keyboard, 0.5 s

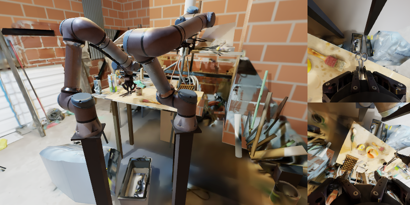R 227 102 1209, -6 88 48, -100 -3 -8, 87. L -224 448 1284, 0 100 1, -100 0 3, 18. Camera 1443, 0 39 92, 100 1 0

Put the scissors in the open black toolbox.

L> a75 f33 s112 i1 x17
